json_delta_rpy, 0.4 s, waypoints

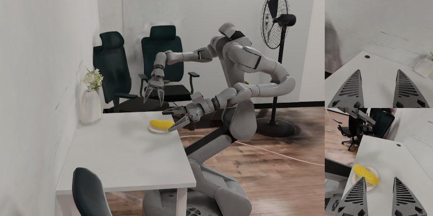R 394 -174 148, 22 71 -67, 97 -9 23, 94. L 364 260 200, 94 0 -33, 11 -95 30, 119. Camera 566 1778 829, -11 -93 -34, -99 12 0

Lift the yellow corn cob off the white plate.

{"right": {"position": {"x": 10.7, "y": 12.2, "z": -7.9}, "rotation": {"roll": -7.1, "pitch": 1.6, "yaw": 17.4}, "grip": 0.79}}
